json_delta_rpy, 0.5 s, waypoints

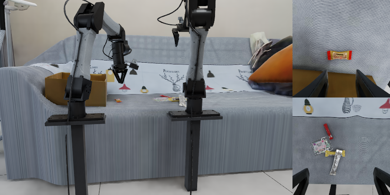R 272 -275 306, 46 -1 -89, 1 -100 2, 98. L 320 58 114, -1 -9 -100, -98 -19 2, 42. Camera -790 80 226, 97 -14 -18, -14 -99 0

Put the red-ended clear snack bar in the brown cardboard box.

{"right": {"position": {"x": -0.1, "y": 0.0, "z": 0.1}}, "left": {"position": {"x": 0.2, "y": -2.8, "z": -32.1}, "rotation": {"roll": 2.5, "pitch": -0.4, "yaw": 0.1}}}
